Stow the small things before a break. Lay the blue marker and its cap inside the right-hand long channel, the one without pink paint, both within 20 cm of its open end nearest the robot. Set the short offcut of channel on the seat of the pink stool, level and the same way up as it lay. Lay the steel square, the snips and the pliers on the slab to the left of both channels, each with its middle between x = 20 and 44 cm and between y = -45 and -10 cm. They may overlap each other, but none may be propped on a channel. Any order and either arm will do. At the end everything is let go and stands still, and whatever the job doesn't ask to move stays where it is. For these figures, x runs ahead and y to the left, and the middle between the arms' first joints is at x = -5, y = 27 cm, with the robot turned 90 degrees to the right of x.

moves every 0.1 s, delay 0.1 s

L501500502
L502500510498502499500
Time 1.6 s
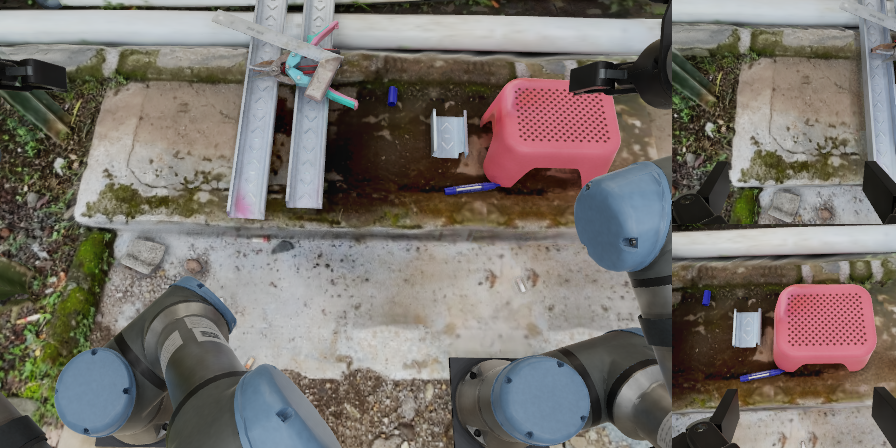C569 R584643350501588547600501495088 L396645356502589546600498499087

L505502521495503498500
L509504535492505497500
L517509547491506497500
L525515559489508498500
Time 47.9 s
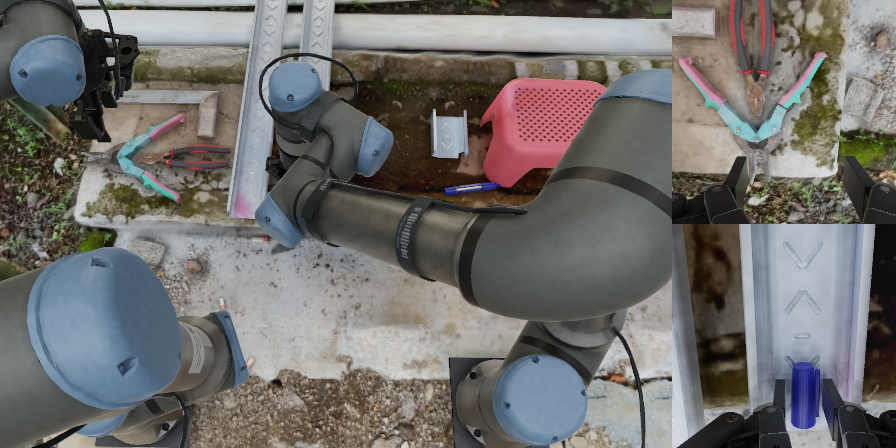C569 R480732358498600497600502495027 L398692370493600493503493400066

R500486500
R499482500
R500482500
R499482501
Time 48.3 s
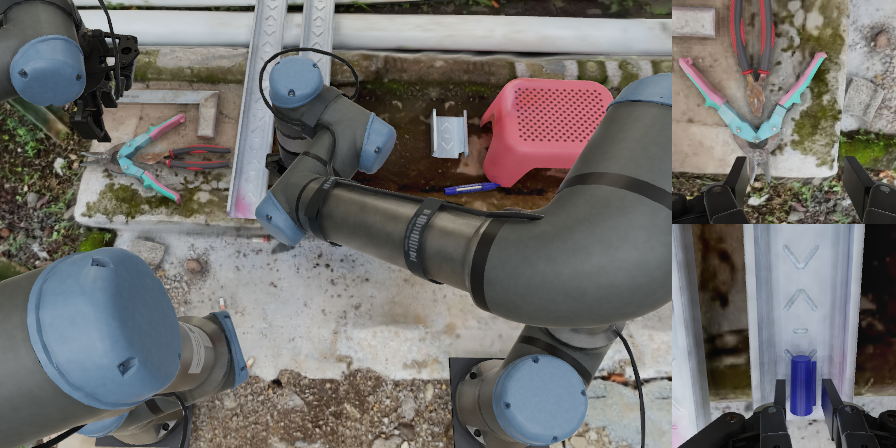C569 R480728358498600497600502495026 L398692370493600493503493400066

R499482501
R499486501
R499487500500507500500
R500487500500514500500
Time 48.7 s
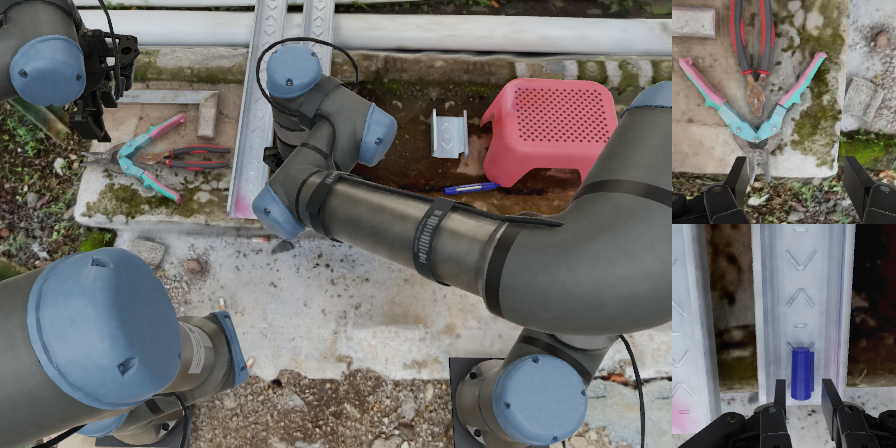C569 R480723358498600497600502494026 L398692370493600493503493400066

R499484501500519500500
R499484501500519500500
R499484501500519500500
R500485500500519500500
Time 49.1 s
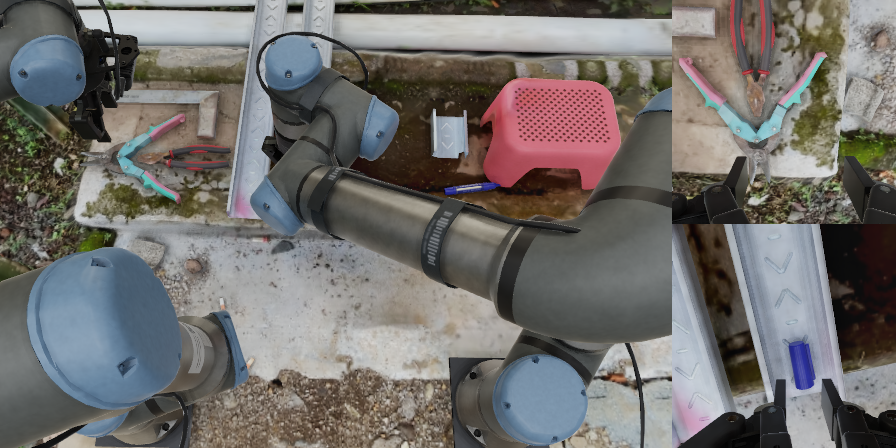C569 R480718358497600497596502473026 L398692370493600493503493400066

R500490500500512500500
R500494501500505500500
R499498501
hold
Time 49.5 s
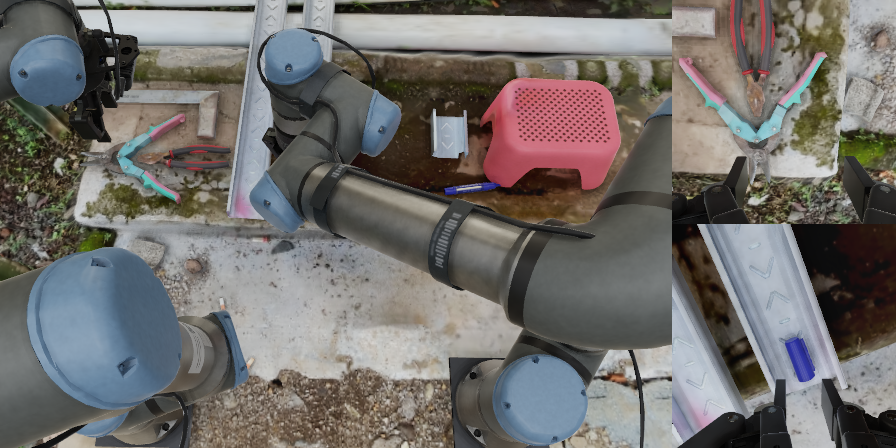C569 R480715358497600497592501460026 L398692370493600493503493400066

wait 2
R510502504500504500500
R538508513501515499500
R577517523502530497500
R611524525502543496500
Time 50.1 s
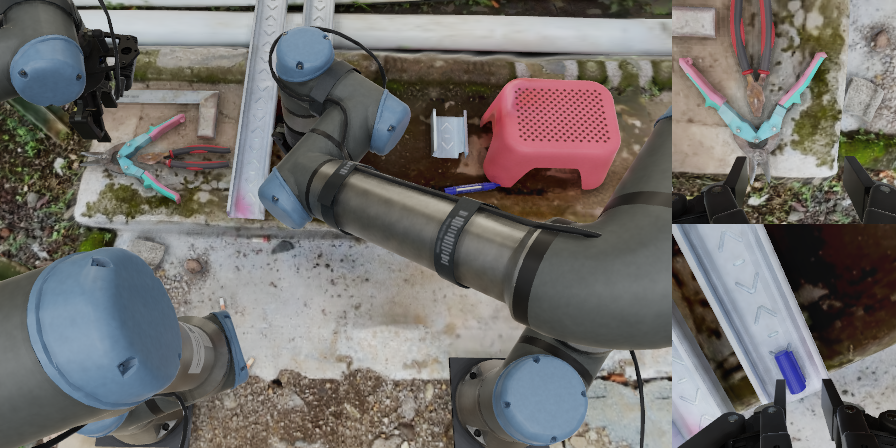C569 R488717360498600498587501451026 L398692370493600493503493400066

R631528518502551495500
R635529505503553495500
R625526493503550495500
R601522486503541496500
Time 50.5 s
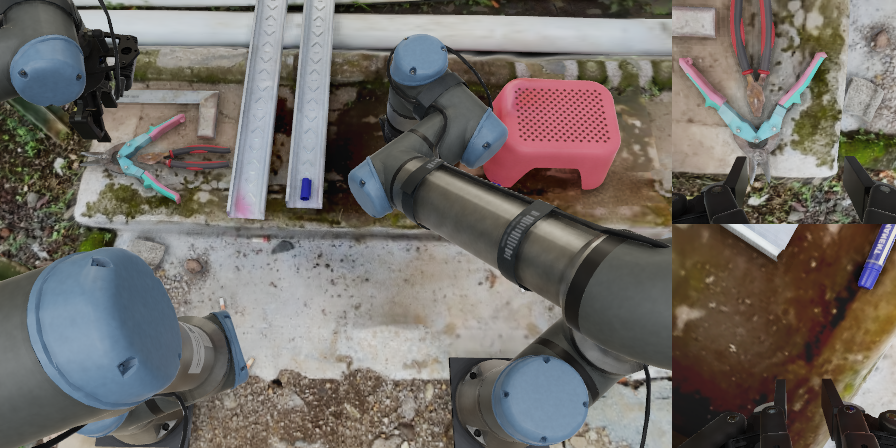C569 R532726365504600501543499410026 L398692370493600493503493400066

R566514487502527498500
R530507493501512499500
R508501498500503500500
hold
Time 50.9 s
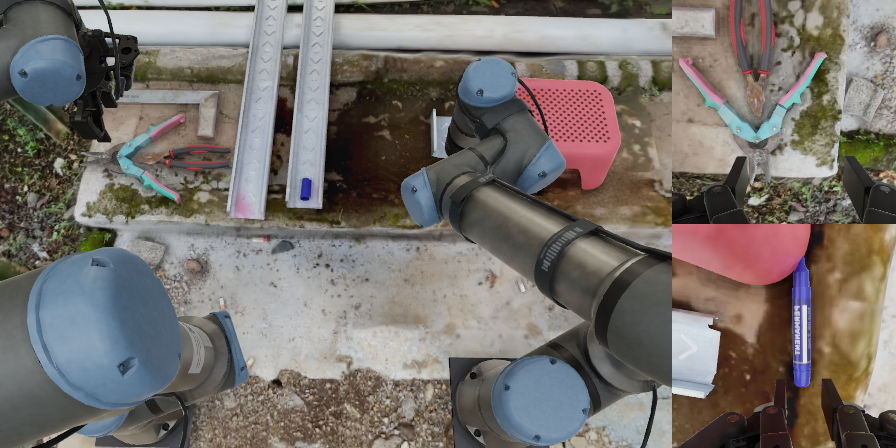C569 R555731362507600501513500401026 L398692370493600493503493400066

hold
hold
R500506500
R501512500
R502517499
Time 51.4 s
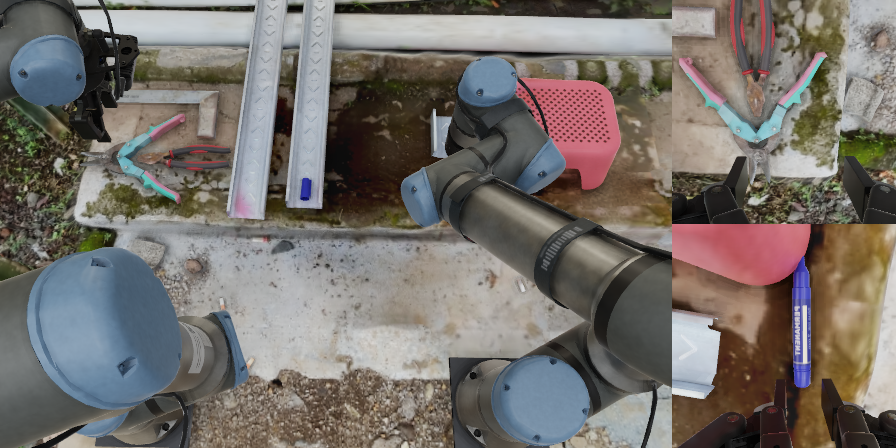C569 R555732362507600501513500401026 L398692370493600493503493400066

R502517498
R502517499
R502518499
R502518499
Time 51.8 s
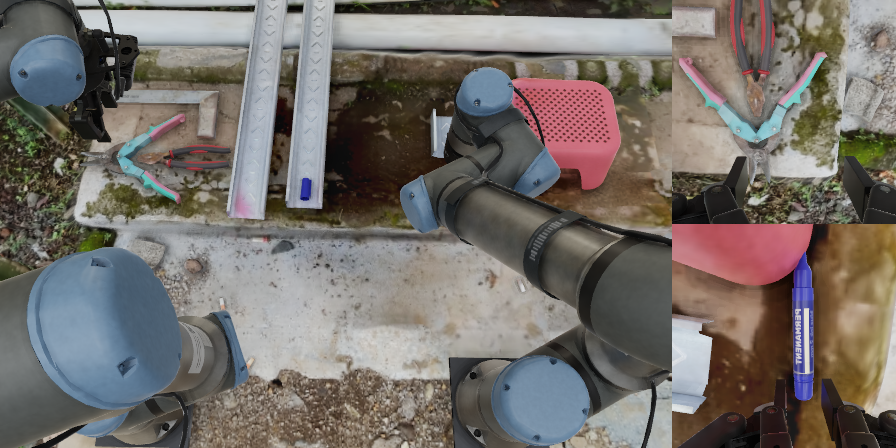C569 R555738362507600501513501401026 L398692370493600493503493400066

R502517498
R502513499
R502509499
R501506499
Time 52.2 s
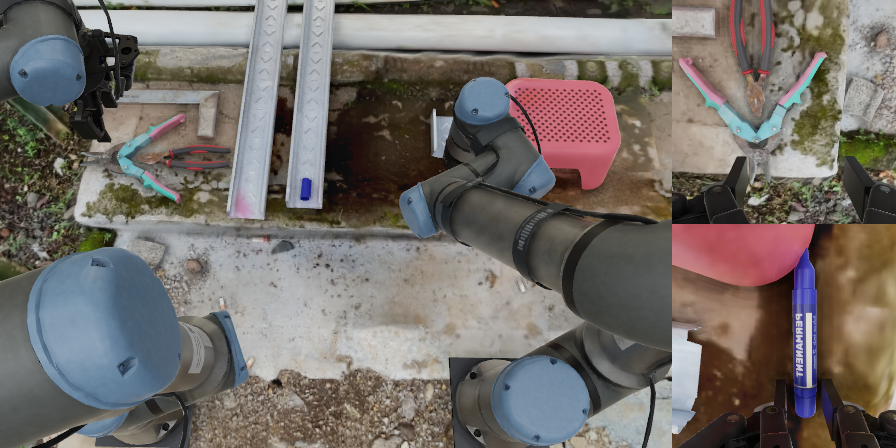C569 R556743362507600501513500401026 L398692370493600493503493400066

R501506499
R500504499500500500474
R500502499500500500474
R500501499500500500476
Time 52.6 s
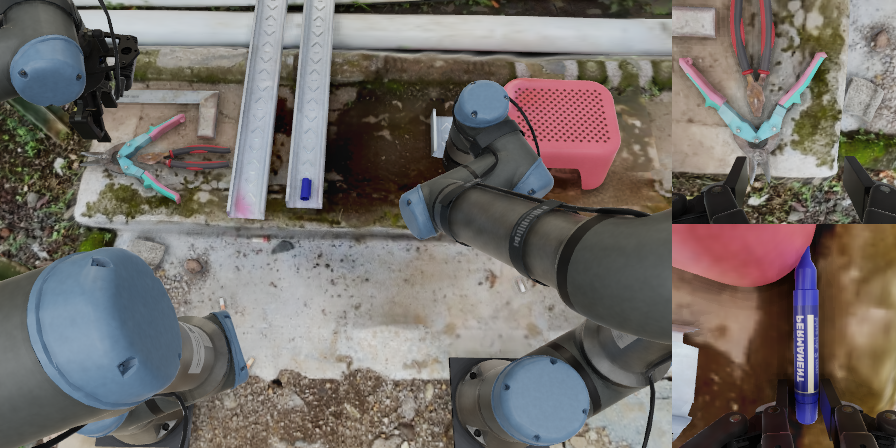C569 R556744362507600501513501401020 L398692370493600493503493400066

R500500499500500500485
R500500499500500500485
R500500499500500500485
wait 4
R500494500
R500488500
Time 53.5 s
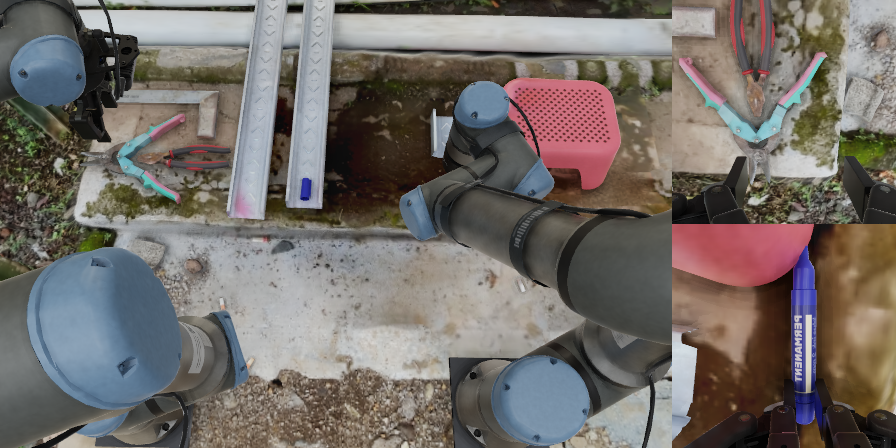C569 R556744361507600501513501401015 L398692370493600493503493400066

R500483501
R500483502
R500488502
R500487501
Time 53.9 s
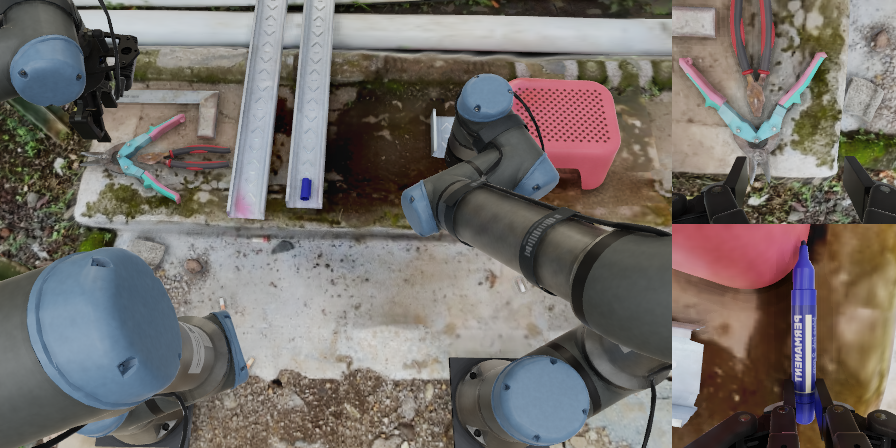C569 R556739361507600501513500401015 L398692370493600493503493400066

R500486501
R499482502
R499482502
R500487502
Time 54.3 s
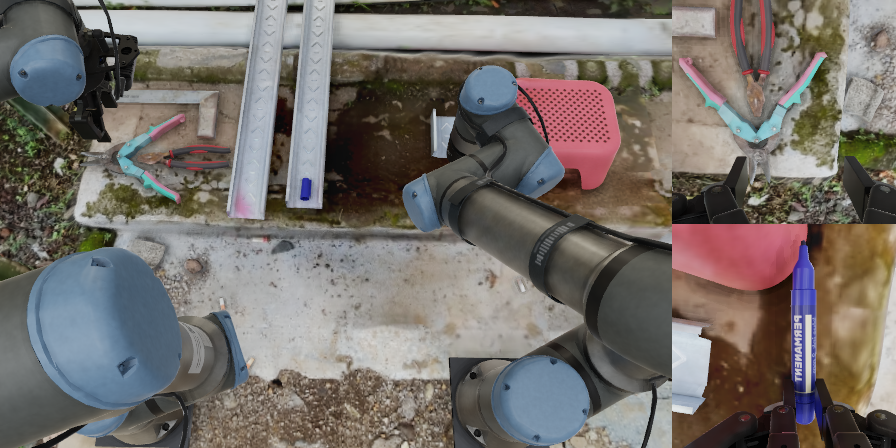C569 R556735361507600501513500401015 L398692370493600493503493400066

R500488501500493500490
R500488501500487500490
R499485502500481500490
R499485502500481500490
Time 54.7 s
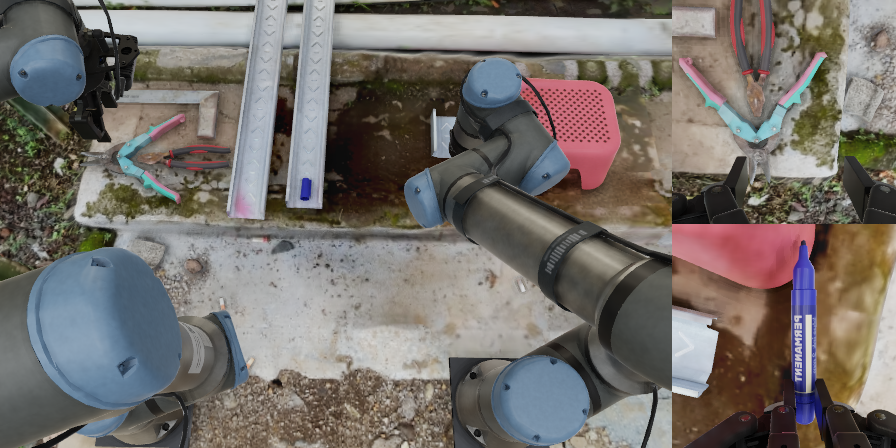C569 R556730361507600501523500403015 L398692370493600493503493400066

R499485502500481500490
R500484501501481500490
R500484502501481500490
R500485502501481500490
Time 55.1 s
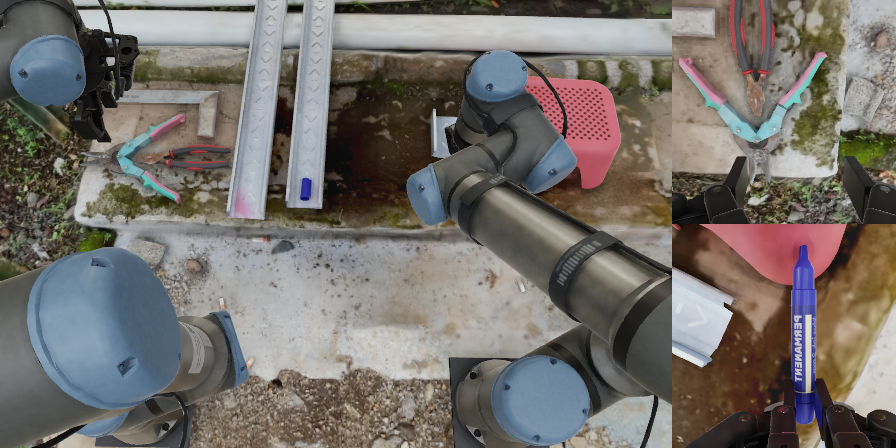C569 R556725361506600503545500411015 L398692370493600493503493400066

R499490502500488500490
R499495501500495501490
R499498501
R500499501
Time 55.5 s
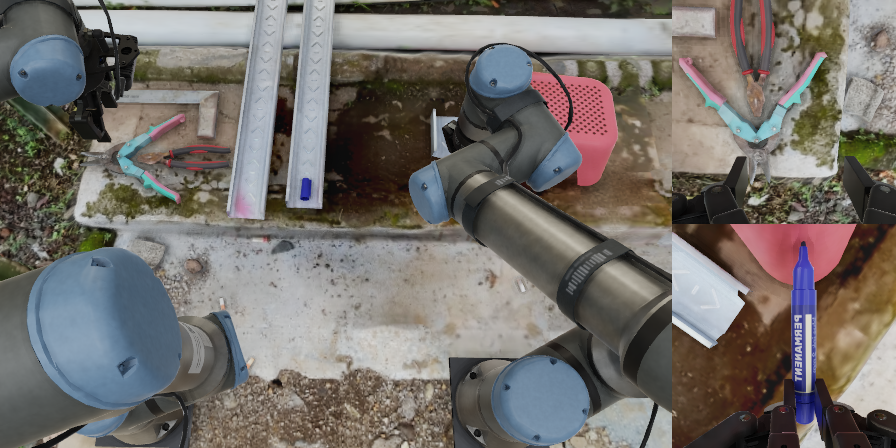C569 R556722361506600504557500418015 L398692370493600493503493400066

R500499502
R500499502
hold
hold
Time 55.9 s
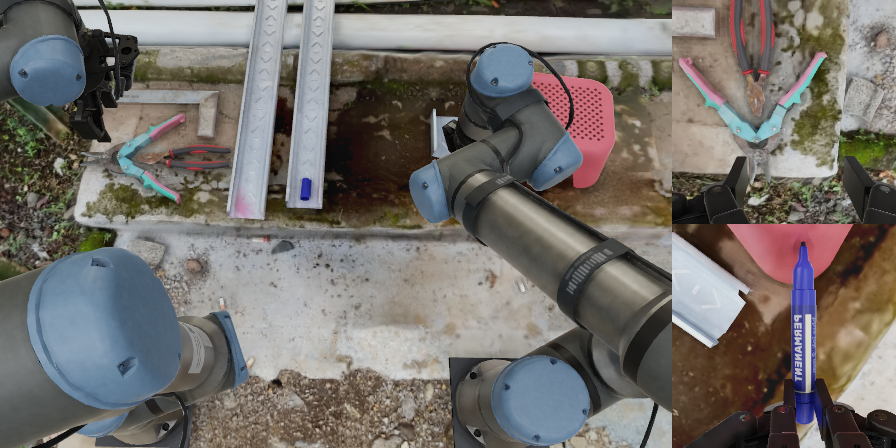C569 R556722361505600504556500417015 L398692370493600493503493400066

hold
hold
R486499506500494500490
R447497519501479500490
R393496531501460500490
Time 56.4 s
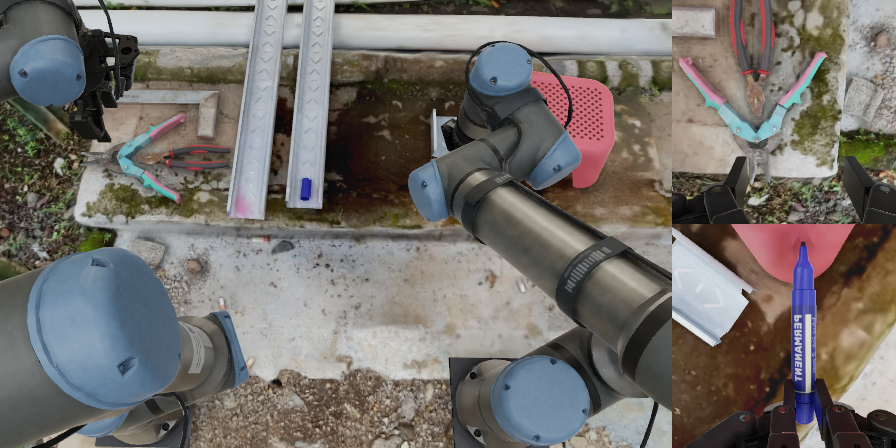C569 R553722363505600504560500420015 L398692370493600493503493400066

R347498529502445500490
R391500516501461500490
R388503501501462500490
R395505491501465500490
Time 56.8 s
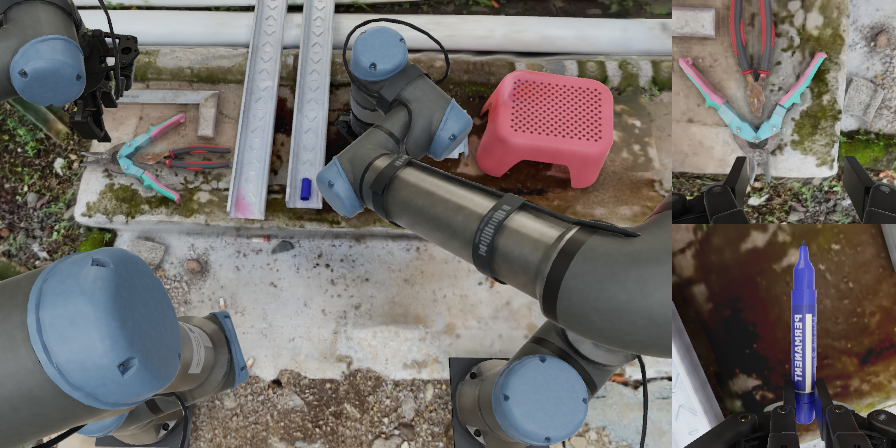C569 R511721372501600508592502462015 L398692370493600493503493400066

R387505487501463500490
R448504491500482500490
R486501497500496500490
hold
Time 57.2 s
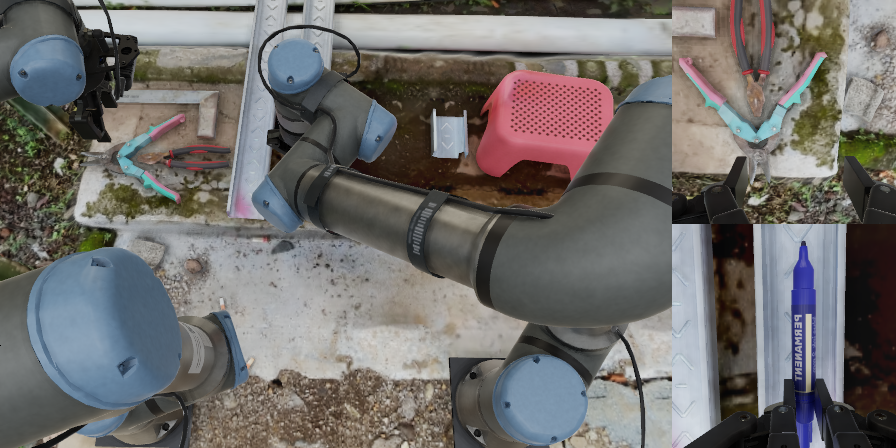C569 R481722369498600509600502495015 L398692370493600493503493400066

hold
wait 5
R500506501
R499512502
R499511502
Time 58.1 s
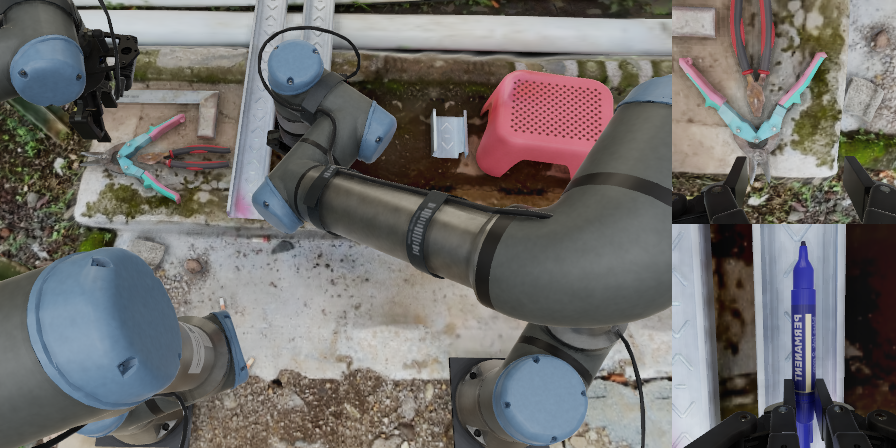C569 R481723369498600509600502494015 L398692370493600493503493400066

R500512501
R500513501
R500518502
R500515502
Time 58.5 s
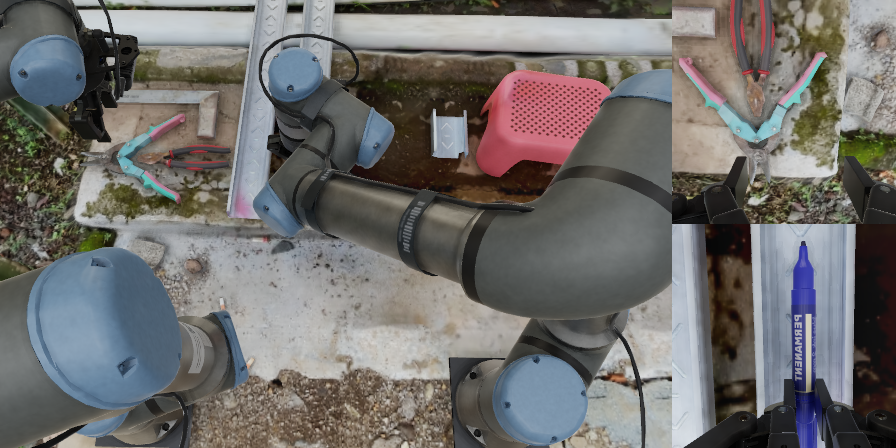C569 R481728369498600509600502494015 L398692370493600493503493400066

R501511502
R501507501
R501506501
R501506501
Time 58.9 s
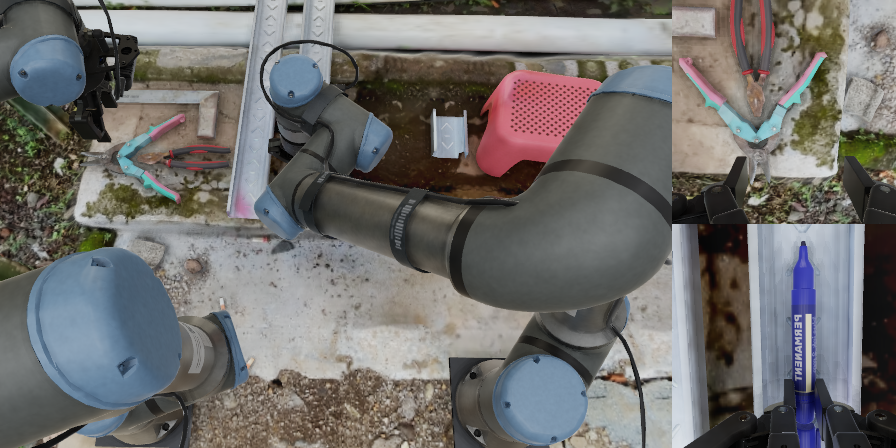C569 R481731370498600509600502494015 L398692370493600493503493400066

R501504501500500500514
R501501501500500500510
R501499501500500500510
hold
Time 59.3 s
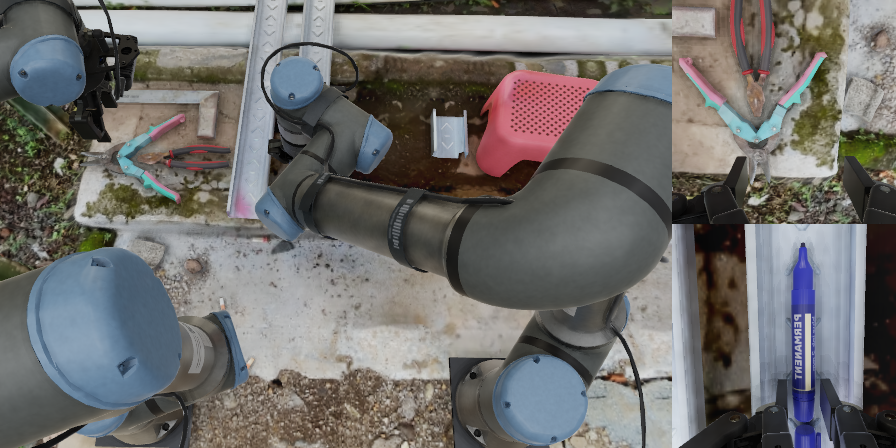C569 R481732370498600509600502494025 L398692370493600493503493400066

R500492501
R500486501
R499482501
R499482501
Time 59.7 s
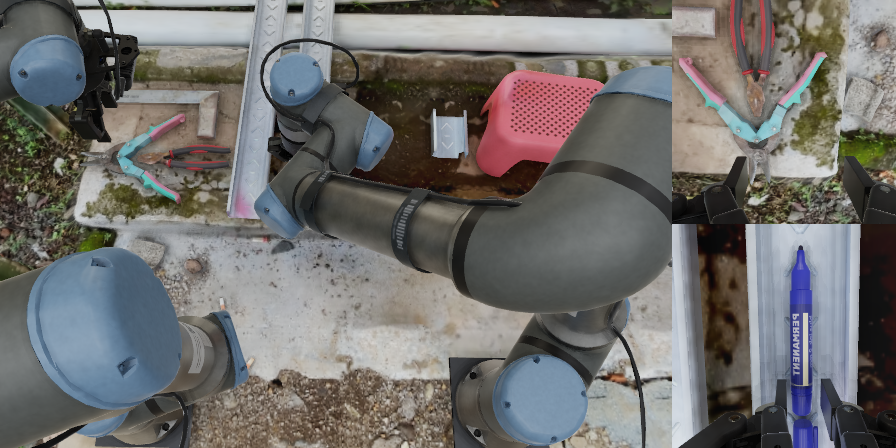C569 R481730370499600509600502494025 L398692370493600493503493400066

R499482501
R500482501
R500487501
R499490501500500500540
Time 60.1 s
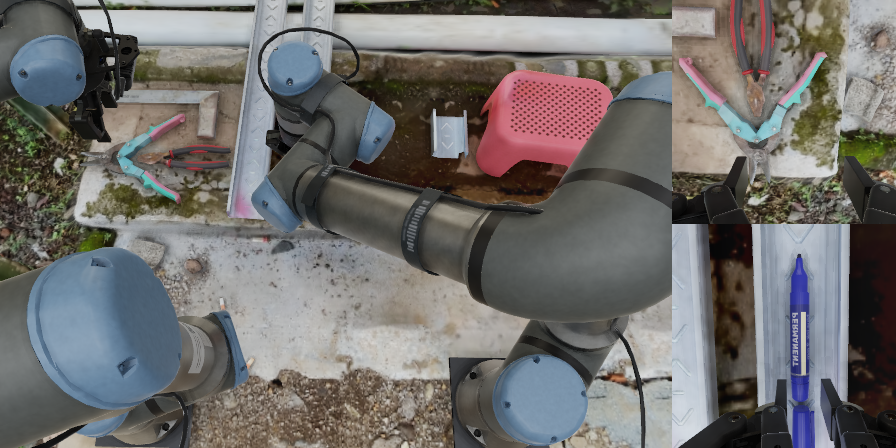C569 R481724370499600509600502494025 L398692370493600493503493400066

R499492501500500500540
R499494501500500500540
R500497501500500500540
R500499501500500500535
